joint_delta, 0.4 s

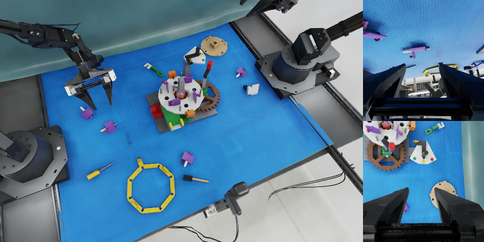R joints -22 -47 36 0 63 -24, 91 -247 299, 23 54 -81, 97 -3 25, 37. L joints 45 13 35 -31 73 -21, 99 226 65, -65 -6 -76, -6 -99 13, 47. Camera -331 135 646, 42 -20 -89, -39 -92 2

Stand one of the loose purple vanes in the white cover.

R499502500499500500501 L525529527471492493501
